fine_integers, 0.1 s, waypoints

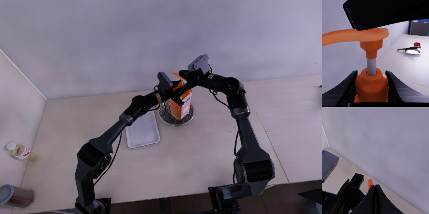R 418 -136 460, 70 63 -34, 67 -74 -1, 0. L 419 -147 381, 46 -89 -7, -89 -46 0, 35. Camera -102 -15 999, 56 -3 -83, -9 -100 -3
41789,-13573,45960,-21273,-8030,-14846,0,41940,-14686,38128,16147,-9817,15022,3485

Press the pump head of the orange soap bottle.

41676,-13741,45171,-21274,-7945,-14915,0,41923,-14670,38206,16064,-9854,14989,0
